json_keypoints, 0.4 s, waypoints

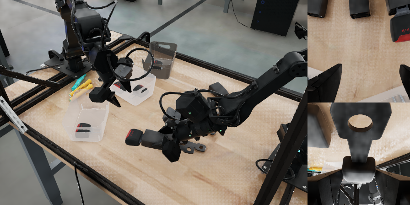R -179 -110 81, -23 75 -62, -94 -33 -4, 50. L -160 39 162, 21 -33 -92, -98 -13 -17, 61. Camera -647 -421 705, 62 44 -65, 58 -82 0
{"right": {"points": [-151.2, -200.0, 155.7, -146.1, -99.0, 82.3, -211.8, -121.8, 79.3]}, "left": {"points": [-184.4, 79.3, 272.7, -199.0, 34.2, 155.3, -120.1, 44.7, 169.3]}}

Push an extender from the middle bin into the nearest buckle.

{"right": {"points": [-155.0, -212.3, 132.6, -174.1, -117.8, 59.8, -199.9, -128.1, 58.5]}, "left": {"points": [-184.4, 79.4, 272.6, -198.8, 34.3, 155.2, -120.2, 44.8, 169.1]}}
